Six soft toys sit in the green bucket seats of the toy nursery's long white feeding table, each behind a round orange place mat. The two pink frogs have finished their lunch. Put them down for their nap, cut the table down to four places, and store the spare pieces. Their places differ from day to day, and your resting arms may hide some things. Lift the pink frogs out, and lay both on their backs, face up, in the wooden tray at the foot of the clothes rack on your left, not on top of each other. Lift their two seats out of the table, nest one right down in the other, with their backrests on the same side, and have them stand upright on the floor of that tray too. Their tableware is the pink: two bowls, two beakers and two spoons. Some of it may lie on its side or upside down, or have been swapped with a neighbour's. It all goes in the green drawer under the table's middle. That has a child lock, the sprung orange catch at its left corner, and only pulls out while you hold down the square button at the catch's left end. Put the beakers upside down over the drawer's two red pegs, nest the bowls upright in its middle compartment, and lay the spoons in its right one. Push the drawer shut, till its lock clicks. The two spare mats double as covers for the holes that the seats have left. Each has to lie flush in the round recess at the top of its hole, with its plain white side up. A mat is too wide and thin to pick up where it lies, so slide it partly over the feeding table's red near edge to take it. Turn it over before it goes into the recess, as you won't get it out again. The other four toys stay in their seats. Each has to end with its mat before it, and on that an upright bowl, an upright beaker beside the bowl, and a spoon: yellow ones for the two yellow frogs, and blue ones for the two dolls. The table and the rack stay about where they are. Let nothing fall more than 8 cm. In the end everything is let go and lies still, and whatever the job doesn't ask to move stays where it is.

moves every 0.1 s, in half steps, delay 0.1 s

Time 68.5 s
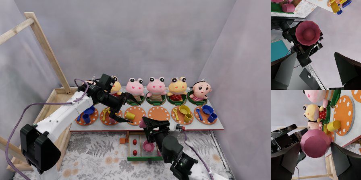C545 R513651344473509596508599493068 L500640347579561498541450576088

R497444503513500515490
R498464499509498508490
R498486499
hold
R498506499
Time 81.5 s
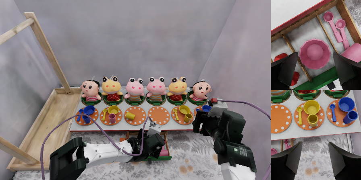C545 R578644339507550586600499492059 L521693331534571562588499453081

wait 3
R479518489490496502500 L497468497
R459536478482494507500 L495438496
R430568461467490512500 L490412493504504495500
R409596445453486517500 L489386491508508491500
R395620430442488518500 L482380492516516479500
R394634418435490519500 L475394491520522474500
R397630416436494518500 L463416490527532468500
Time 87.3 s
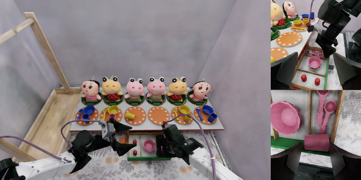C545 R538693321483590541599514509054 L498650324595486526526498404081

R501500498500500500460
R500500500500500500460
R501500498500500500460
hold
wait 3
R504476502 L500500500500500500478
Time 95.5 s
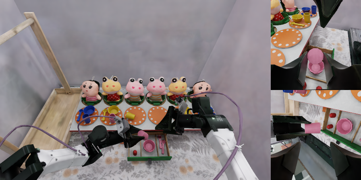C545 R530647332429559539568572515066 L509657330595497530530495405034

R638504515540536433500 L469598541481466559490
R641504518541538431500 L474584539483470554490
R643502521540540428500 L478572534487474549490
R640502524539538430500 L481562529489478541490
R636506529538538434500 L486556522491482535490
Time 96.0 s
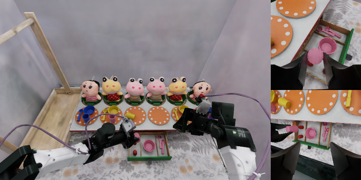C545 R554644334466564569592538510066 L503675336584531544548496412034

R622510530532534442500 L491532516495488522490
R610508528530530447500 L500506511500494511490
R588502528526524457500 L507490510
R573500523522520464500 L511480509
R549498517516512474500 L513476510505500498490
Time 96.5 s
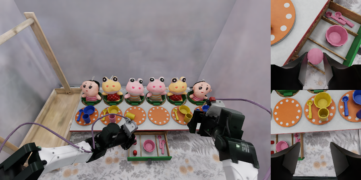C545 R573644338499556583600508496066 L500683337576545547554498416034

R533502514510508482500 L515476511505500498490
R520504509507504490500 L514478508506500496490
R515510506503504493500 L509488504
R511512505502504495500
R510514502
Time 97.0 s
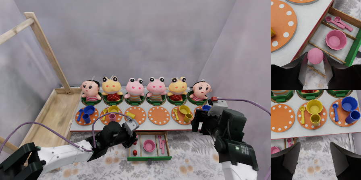C545 R577643339505551586600501493066 L501680338577543548553499415034

R507510503
R505504502
R503498503
hold
hold
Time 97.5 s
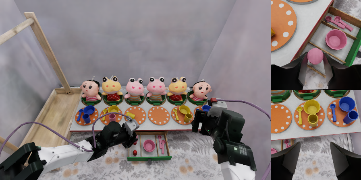C545 R578644340508550586600499492066 L501680338577543548553499416034

hold
hold
hold
hold
hold
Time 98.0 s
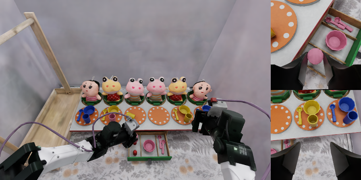C545 R578644340508550586600499492066 L502680338577542548553499416034

L499504497
L499504497
L501524498496500505490
L502542496495500507490
L501556498495500507490
L499558497
L496552498
L498544499
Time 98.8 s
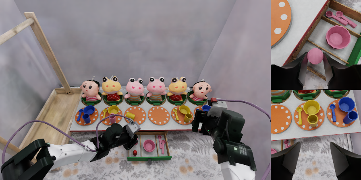C545 R578644340508550586600499492066 L502687338576546547553499415034

L499526502
L499512502
hold
L496504498
L495506498
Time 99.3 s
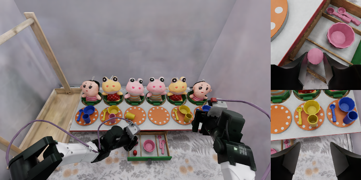C545 R578644340508550586600499492066 L503691338576544547553499415034

L495508496
L495508496
L496506498
hold
hold
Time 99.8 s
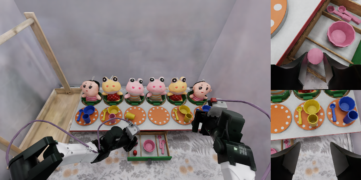C545 R578644340508551586600499492066 L502692338576545547553499415034

hold
R478500506491500511494 L500500500500500500520
R457500509480502522494 L500500500500500500520
R422496518465506539495 L500500500500500500520
R399488526456510551500
R387488525447516562500 L488476493
R382494516439522565500 L478450486
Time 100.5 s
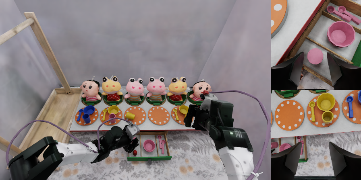C545 R566645344496565576599514493061 L502692338576545547553499415053

R376494509435524568500 L462416481499496502500
R368490508434522571500 L452388479497492501500
R361490504433520573500 L441382485494480504500
R358488505432518575500 L435390493488468508500
R352484503431516577500 L435408504482458512500
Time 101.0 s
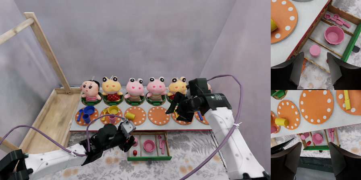C545 R544646351475584548586542472061 L497675335575542550556500417053

R350478504431516579500 L430426511479454513500
R349472506431516579500 L433452512477454512500
R348468508431514579500 L436466511480458511500
R354464510431512577500 L433464519481454509500
R358458510435512574500 L430452526483450508500
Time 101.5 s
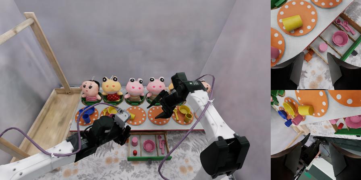C545 R519648355443580518561556444061 L488663337560550562573498432053

R374454514443512569500 L431444533489448506500
R386450516453510562500 L429450539489448504500
R411452513463508554500 L428470540491450505500
R428464510467504545500 L429484543489450506500
R453476503476502531500 L428496556490446507500
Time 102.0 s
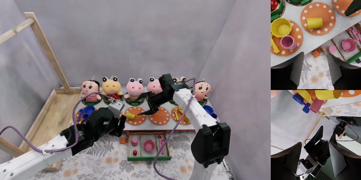C545 R499644358420560503537553424061 L479654343542554573588497452053

R469482502482500521500 L427498566490444507500
R480484496487498514500 L432502566494448504500
R485488494491496511500 L438502558497454503500
R489492491492496509500 L454496535499468502500
R489492491492496508500 L470488519500478500500
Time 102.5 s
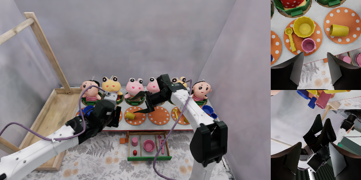C545 R496643359415553501531551420061 L470657354519558579597499477053

R491496492495496507500 L481482509501486498500
R492498492496496505500 L483480508501488498500
R495500496 L484482506500490500500
L484482506500490500500
L487486505500492500500
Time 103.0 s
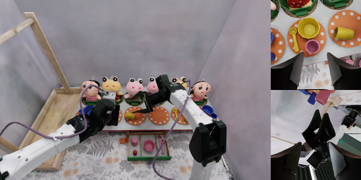C545 R494642358414550498531550419061 L468656355515558580598500482053

L488496501
L494504499
L498502499
L500500500
hold
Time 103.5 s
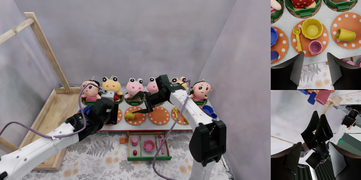C545 R494642358413550498531550419061 L466655356512558580599500485053

hold
hold
L504518515501500498506
L505540528501500498506
L508558532501500498505
L509570528
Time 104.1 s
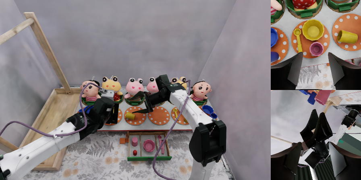C545 R494642358413550498531550419061 L466657358511558581599500487059

L511570514
L513558510503506497500
L513538506504506495500
L514522504503508497500
L512512503503508497500
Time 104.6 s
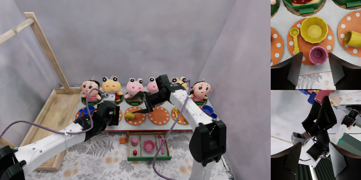C545 R494642358413550498531550419061 L466667361509558581599500488059

L511512500501508498500
L508514497500508500500
L506518496498508499500
L506516496497506501500
L504512495
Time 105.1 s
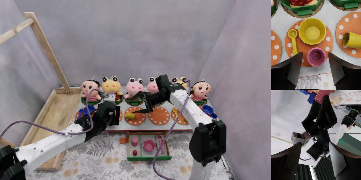C545 R494642358413550498531550419061 L467668361511557581599499487059

L504502500
hold
hold
hold
hold
L501500498500500500460
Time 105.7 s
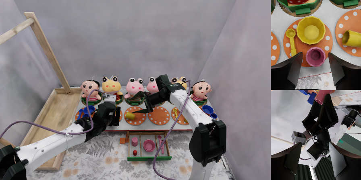C545 R494642358414550498531550419061 L467668361513558581599499485059

L501500498500500500460
L501500498500500500460
L498500499500500500463
L498500499500500500463
L498500499500500500463
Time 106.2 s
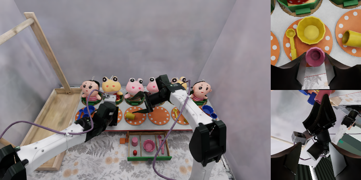C545 R494642358414550498531550419061 L467668361513558581599499485038

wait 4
L500472496
L499446493
L502430490502496490490
L504416491504494480490
L507422490507488459490
L511434490507486444490
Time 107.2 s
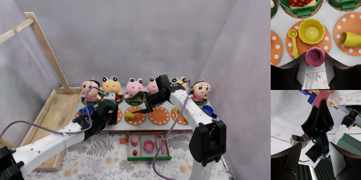C545 R494642358414550498531550419061 L467664360513558581599497486038

L519440491509482425490
L520450494510478413490
L526450496511476405490
L532440501515474397490
L535428504518474394490
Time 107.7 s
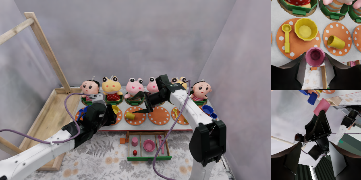C545 R494642358414550498531550419061 L469659357524548584592460497038

L534422506520474391490
L533418506520474391490
L533414504520474389490
L531412505520474391490
L528410501521474393490
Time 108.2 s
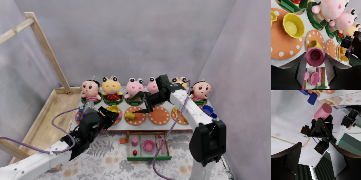C545 R494642358414550498531550419061 L473656356531528591557418506038

L521412503520474404490
L514422504518476414490
L508436506513480429490
L502448505510482441490
L498458505510486458490
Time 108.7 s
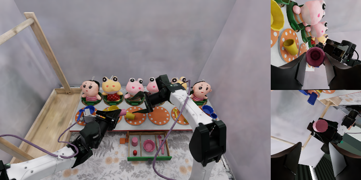C545 R494642358414550498531550419061 L478648356528507596514401503038

L497466503508490473490
L497476501505494483490
L500482500503496488490
L502488501501498492490
L503490499501498494490
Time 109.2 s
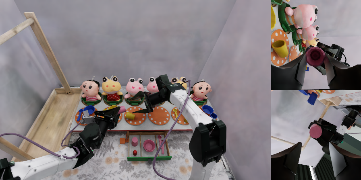C545 R494642358414550498531549419061 L477644356524501597502400500038

L503492499
L502494501
L502494501
L501494503
L501496503
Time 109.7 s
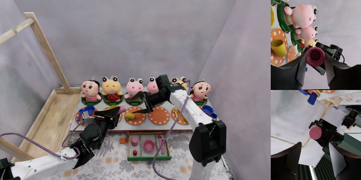C545 R494642358414550498531549419061 L477643356523500597500400501038

L502496501
L502496501
L502494501
L502494501
L502494501
L502494501
R482506496 L502494501
R461514494500498500500
R445518491
R440514493505498502500
R447510501507500503500
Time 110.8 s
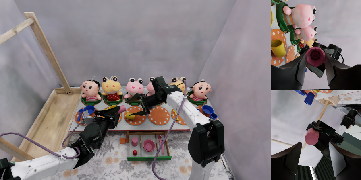C545 R489645356414551495533547418061 L478643356523500597499400500038

R457508508507504503500
R472498514507504503500
R484496512505504502500
R492492514505504502500
R496494514505504502500
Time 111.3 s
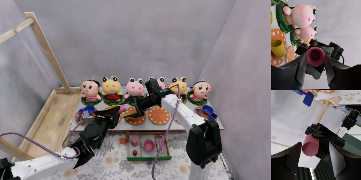C545 R482647355414551495533548418061 L478643356523500597499400500038

R497494512505502502500
R496496509505502502500
R497496507
R498498505
hold
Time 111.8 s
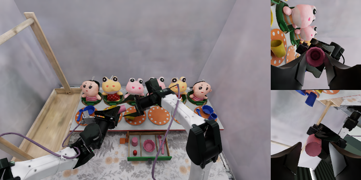C545 R482646356413550497531549419061 L478643356523500597499400500038

hold
hold
hold
R501500498500500500460
R501500498500500500460
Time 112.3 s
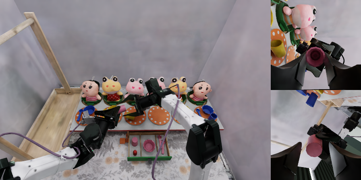C545 R482646356413550497531550419055 L478643356523500597499400500038

R501498498500500500460
R502498496500498500466
R502498496500498500466
R502498496500498500466
R500498496
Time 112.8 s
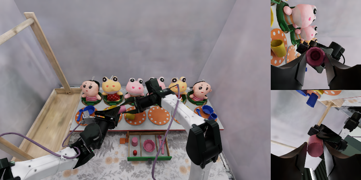C545 R482646357413550498531550419035 L478643356523500597500400500038

R500498496
R502498496
hold
hold
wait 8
L497500501500500500516
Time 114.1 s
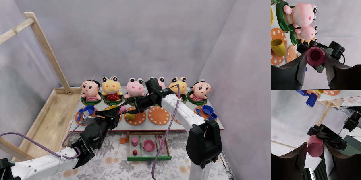C545 R482646356413550497531550419035 L478643356524500597500400500038

L498498499500500500516
L500500500500500500516
R497496503
R495494507
R496494509
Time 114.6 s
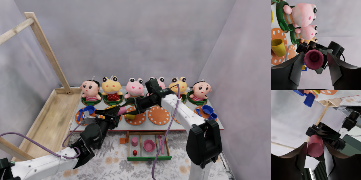C545 R482647355414551496533549419035 L478643356524500597500400500053

R496494509
R497494507
R497496507
R498498504 L482500472
L465500445
L444504434499504517500
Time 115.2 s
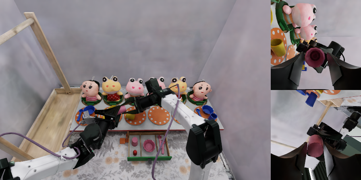C545 R482646356413550497532550420035 L477642355524499597499400499053

L432520435495506537500
R508510492511496490490 L427528457492512564500
R514516484521488481490 L425544472486516586500
R522524470540476469490 L425570482479520607500
R526530457554466461490 L435574480475526616500
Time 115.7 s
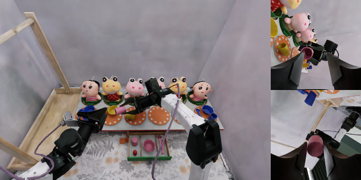C545 R482646355414551496535553423035 L461635347523499597518402494053

R530546447561460455490 L437572475473532617500
R535558441561458450490 L436574467472532619500
R539552445560460452490 L433574464471534616500
R541542452559462456490 L429570462472534614500
R544546454561462457490 L427564463473532611500
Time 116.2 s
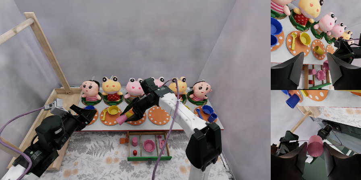C545 R484651347428569498561563453035 L445637346524522595573432498053

R544558454560462452490 L426560465475532607500
R548572451561460450490 L434554467475530596500
R546576455564460449490 L439552471476526585500
R545572467560462452490 L450546474479522567500
R541564481560466458490 L460538476483518554500
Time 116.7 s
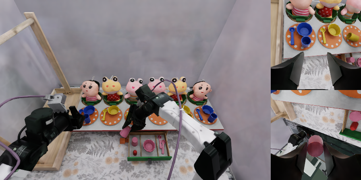C545 R489659335445583508582556491035 L431640342516541590598481491053

R538562488562466459490 L476530481485512535500
R539568486562466457490 L489524486489508521500
R539574480568464455490 L495516491491504511500
R538576482570462454490 L497516492493502506500
R539572491569466458490 L498516495492502503500
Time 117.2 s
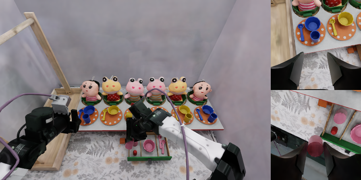C545 R494670326459588524590535526035 L428643340514547587599499485053

R535562500565470461490 L498514495493500501500
R529548513558478468490 L500512496493500501500
R525538518549482473490 L500508496
R522522525537490481490
R518512528526496485490
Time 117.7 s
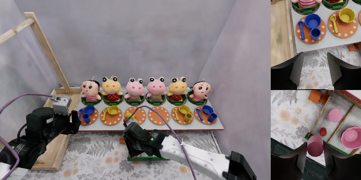C545 R497681320468585541586509550035 L427644339513550586599500485053

R517506525519500491490
R515506520515502491490
R517508516512502492490
R519510512510502491490
R516508509508502491490
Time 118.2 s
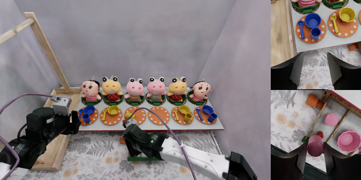C545 R498681322469583546585503552035 L427644339513550585599500485053

R510504507505502493490
R505500504
hold
hold
hold
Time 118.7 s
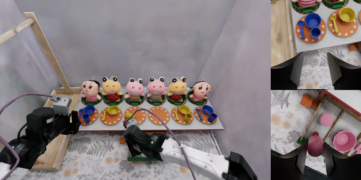C545 R499681324472582549586499551035 L427644339513550585599500485053

hold
R497518501500500500490
R494536504
R496550505
R496556505
R494556504
R494554504
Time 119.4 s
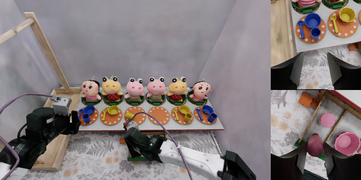C545 R499687324472582550586499551035 L427644339513550585599500485053

R497542501
R496528500
R496514498
R498512499
R499514497
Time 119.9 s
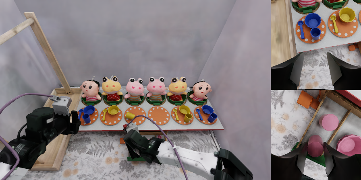C545 R499691324471581551586499551035 L427644339513550585599499485053

R499514497
R501512498
R501510498
R499504497
hold
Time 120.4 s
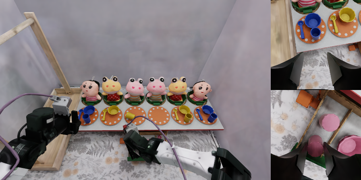C545 R499693324472582550586498551035 L427644339513550585599499485053

hold
hold
R499500497500498500520
R499500497500498500520
R498500499500498500519
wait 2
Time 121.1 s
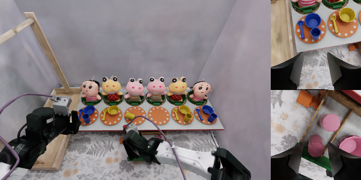C545 R499693324472582550586498551054 L427644339513550585599499485053

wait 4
R503468497
R505436493
R520418474504500502500
R527400457508500508500
R554426436512502512500
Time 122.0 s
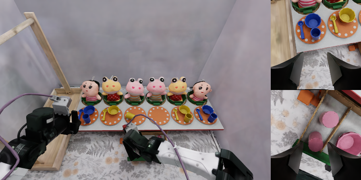C545 R500688322472583549585498553054 L427644339513550586599499485053

R577460429517504512500
R588498443516508507500
R583512460517510505500
R568506484520512509500
R565504491525512513500
